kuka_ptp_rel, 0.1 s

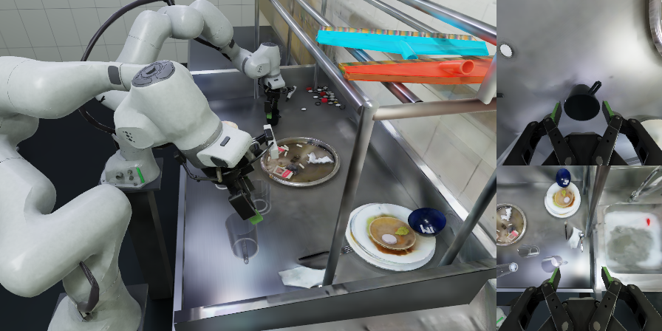R joints 141 72 -144 -162 49 117 -32, 368 -276 357, 48 2 -88, 2 -100 0, 87. L joints 44 39 -15 -99 11 142 55, 599 651 61, 10 1 -99, -49 -87 -6, 87. Camera 284 -774 850, 11 79 -61, 99 -13 1

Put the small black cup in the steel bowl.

R: GRIP(87.1)
L: PTP_REL {A1 -0.05, A2 -0.01, A3 0.01, A4 -0.05, A5 0.00, A6 0.01, A7 -0.04}
L: GRIP(87.6)
